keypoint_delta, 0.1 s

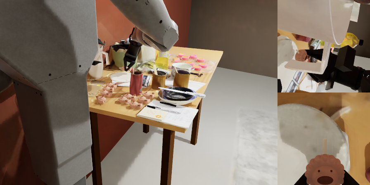R -67 407 1277, -34 94 3, 9 0 100, 36. L -197 306 1214, 59 35 73, 20 -94 28, 89. Camera 475, 0 40 92, 100 -1 0

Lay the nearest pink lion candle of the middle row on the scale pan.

R496507501500500504498500492 L502498501
